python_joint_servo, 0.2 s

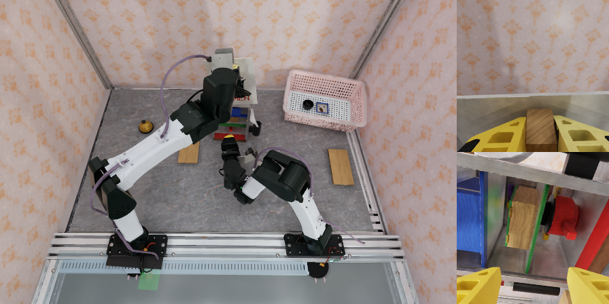R joints 55 124 46 77 55 80, 368 -18 108, 100 0 -2, -2 -19 -98, 50. L joints -47 99 105 -14 -43 -15, 403 -5 434, 99 -12 -12, -10 -98 16, 18. Camera -165 -1 939, 50 -1 -86, 0 -100 1
right.servo_j([0.953, 2.166, 0.799, 1.351, 0.955, 1.397])
right.gripper.move(0.050)
left.servo_j([-0.819, 1.724, 1.825, -0.247, -0.757, -0.267])
left.gripper.move(0.018)

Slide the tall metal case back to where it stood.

right.servo_j([0.901, 2.052, 0.692, 1.350, 0.787, 1.172])
left.servo_j([-0.784, 1.782, 1.877, -0.289, -0.740, -0.276])
left.gripper.move(0.000)
